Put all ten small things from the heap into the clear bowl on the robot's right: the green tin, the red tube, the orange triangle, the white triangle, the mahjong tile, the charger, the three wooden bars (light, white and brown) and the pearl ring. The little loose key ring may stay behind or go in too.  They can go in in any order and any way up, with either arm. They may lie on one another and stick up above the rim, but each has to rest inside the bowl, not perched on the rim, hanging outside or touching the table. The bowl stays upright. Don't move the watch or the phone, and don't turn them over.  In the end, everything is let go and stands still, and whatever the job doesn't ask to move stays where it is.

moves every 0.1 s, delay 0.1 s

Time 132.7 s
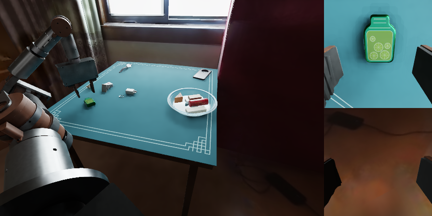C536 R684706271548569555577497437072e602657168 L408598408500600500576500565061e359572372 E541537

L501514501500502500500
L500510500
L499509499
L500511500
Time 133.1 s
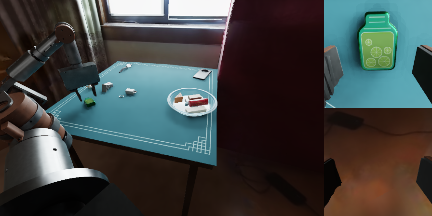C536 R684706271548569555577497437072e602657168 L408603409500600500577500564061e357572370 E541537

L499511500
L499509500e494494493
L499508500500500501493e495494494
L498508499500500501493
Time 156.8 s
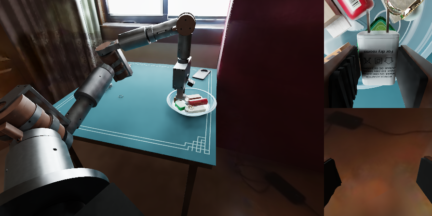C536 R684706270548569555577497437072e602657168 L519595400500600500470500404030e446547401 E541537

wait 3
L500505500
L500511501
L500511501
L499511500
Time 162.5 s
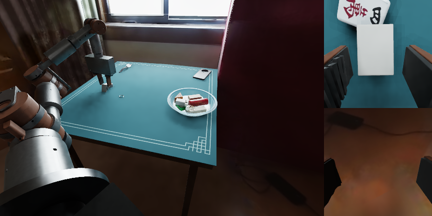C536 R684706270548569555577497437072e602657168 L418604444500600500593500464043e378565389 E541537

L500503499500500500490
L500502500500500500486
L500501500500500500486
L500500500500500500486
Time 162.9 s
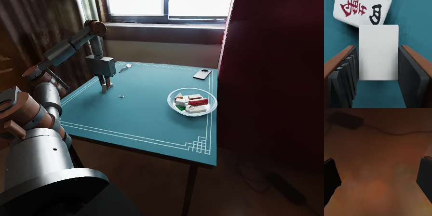C536 R684706270548569555577497437072e602657168 L418605444500600500593500464031e377565389 E541537

L500500500500500500493
L500500500500500500493
L500500500500500500493
hold
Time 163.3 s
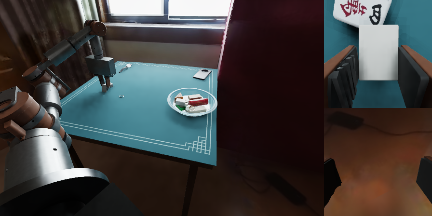C536 R684706270548569555577497437072e602657168 L418605444500600500593500464031e377565389 E541537

L500496500
L500493500
L500489500
L500487500
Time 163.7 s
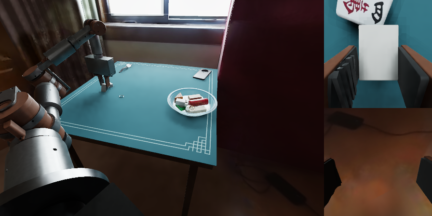C536 R684706270548569555577497437072e602657168 L418604444499600499593501464031e378565389 E541537

L501486501
L501485501
L501490500
L501496500
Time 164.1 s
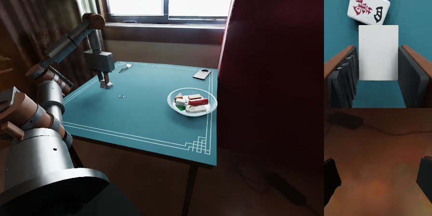C536 R684706270548569555577497437072e602657168 L418598444499600499594501465031e380564390 E541537

hold
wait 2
L507500501500502500490e504499503
L529498504500508499490e517494510
L557495507500515499490e536488518
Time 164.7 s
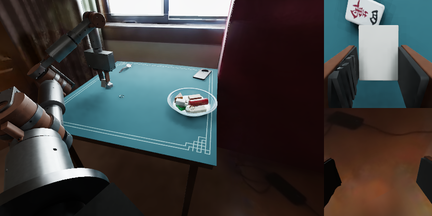C536 R684706270548569555577497437072e602657168 L421597444500600500592500462031e383563392 E541537

L582494505500521499490e553483523
L602493498500525499490e567480523
L614493489500528500490e579478519
L619494478500530501490e586477512
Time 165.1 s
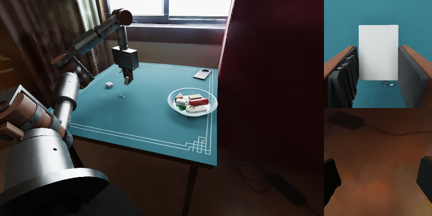C536 R684706270548569555577497437072e602657168 L458595445501600499575499434031e405556400 E541537

L617495467500529501490e587477503
L609496459501528501490e583479494
L596498455501525501490e575482488
L579500456501521501490e563486484
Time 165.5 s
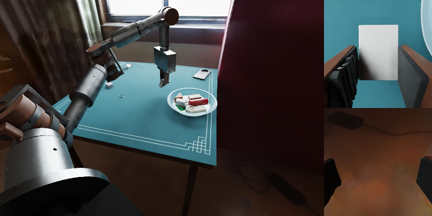C536 R684706270548569555577497437072e602657168 L506594432500600499541499409031e439548402 E541537

L557501464501516501490e546490485
L533500477501509500490e527495490
L512500491e510498496
L502500499
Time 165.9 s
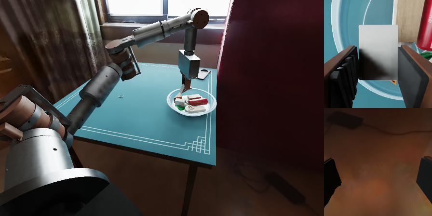C536 R684706270548569555577497437072e602657168 L527594419500600500523500403031e457544397 E541537

hold
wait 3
L500505500
L500509500
L499510501
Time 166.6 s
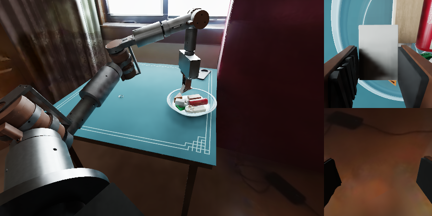C536 R684706270548569555577497437072e602657168 L527594419500600501522501402031e457544397 E541537

L499509501499500501490
L499508501
L500508500
L500508500
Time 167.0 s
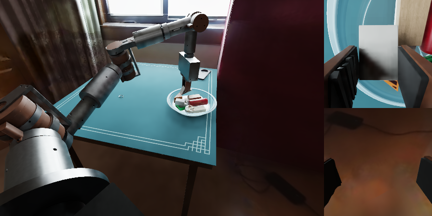C536 R684706270548569555577497437072e602657168 L527597420500600500522500403031e457545397 E541537

L499508500
L499507500
L499510500
L499511500
L499511500
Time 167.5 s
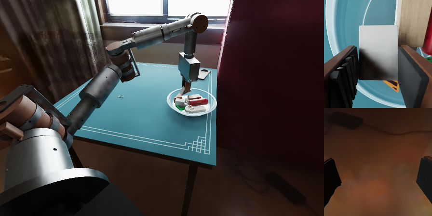C536 R684706270548569555577497437072e602657168 L527597420500600501522501403031e457546398 E541537

L499511500500499500514
L499511500500500500507
L498506500
hold
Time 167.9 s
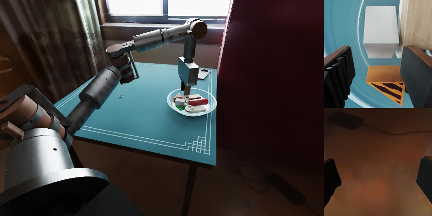C536 R684706270548569555577497437072e602657168 L526602420499600500522500403039e456548398 E541537

hold
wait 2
L500494500
L500488500
L501492500
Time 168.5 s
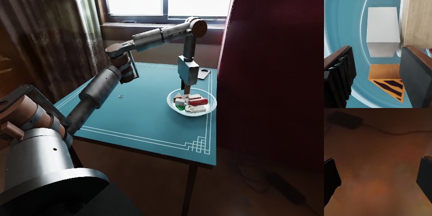C536 R684706270548569555577497437072e602657168 L526600420499600500523500403038e456547398 E541537

L501496500500500500520
L500497500500500500520
L500498500500500500505
hold
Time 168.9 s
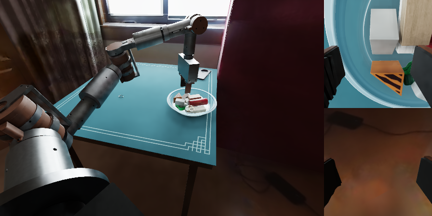C536 R684706270548569555577497437072e602657168 L526598420499600500523500403057e456546398 E541537

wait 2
L494499506500499500500e496501502
L475497521500495500500e481503507
L449495540500490499500e461506512
L423493554501487499500e442509515
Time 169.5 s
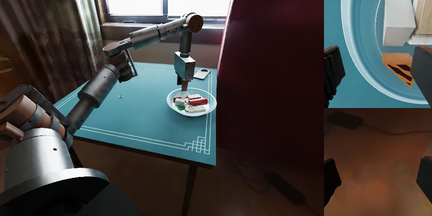C536 R684706270548569555577497437072e602657168 L519597426499600500527500404057e450547399 E541537

L401494558501484499500e429513512
L385496554500481499500e421516507
L374500545500480499500e418518499
L372503532500480500500e420519492
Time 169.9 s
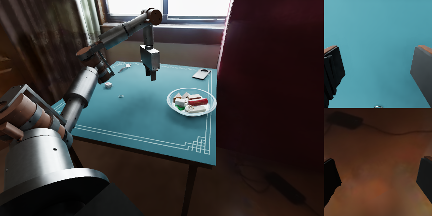C536 R684706270548569555577497437072e602657168 L475595449500600501550501413057e422552402 E541537

L379505518499481500500e428519486
L396506507499483500500e439517483
L420505499499487500500e454513484
L452503497500492500500e473508489
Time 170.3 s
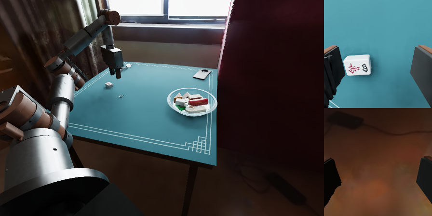C536 R683706271548569555577497437072e602657168 L427597455499600500571501429057e394559397 E541537

L482502499500497500500e490504495
L497501500
hold
hold
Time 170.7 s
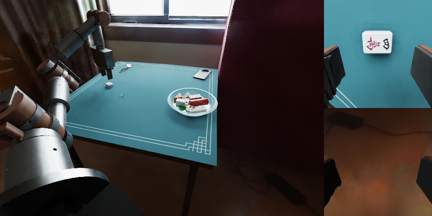C536 R684706270548569555577497437072e602657168 L419597454499600500574500433057e388561395 E541537

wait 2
L500506500
L500512501
L500514501500501500500
L499514501
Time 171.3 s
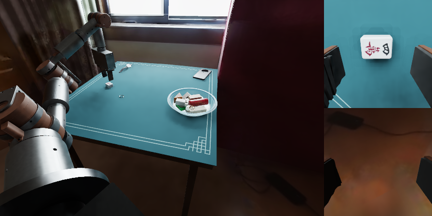C536 R684706270548569555577497437072e602657168 L420600454499600501573501432057e387562394 E541537

L499509500
L499509499
L500511500
L499511500
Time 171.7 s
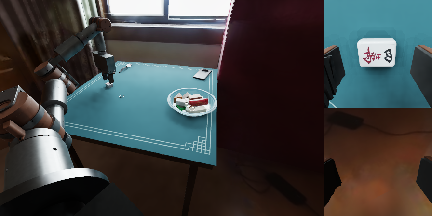C536 R684706270548569555577497437072e602657168 L420604455500600501573501432057e386563394 E541537

L499508500
L500507500500500500493
L500507500500500500493
L499505499500500500488
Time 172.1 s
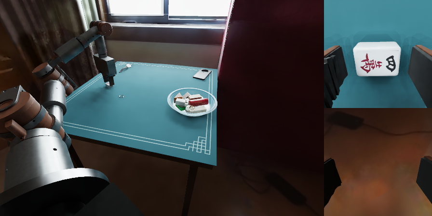C536 R684706270548569555577497437072e602657168 L420608455500600501573501431052e384564393 E541537

L499503499500500500490
L500502500500500500486
L500501500500500500486
L500500500500500500486
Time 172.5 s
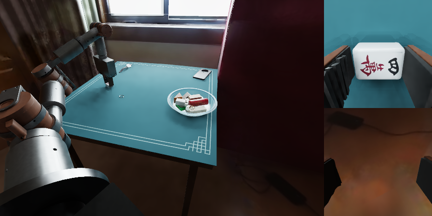C536 R684706270548569555577497437072e602657168 L419609455500600501573501431040e384564393 E541537

L500500500500500500493
L500500500500500500493
L500500500500500500493
hold
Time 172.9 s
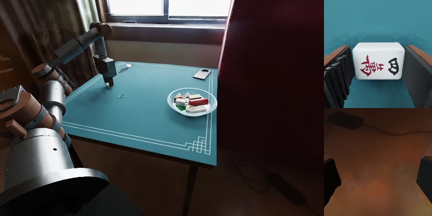C536 R684706270548569555577497437072e602657168 L419609455500600501573501431040e384564393 E541537

L500497500
L500493500
L500489500
L501487500
L501486501
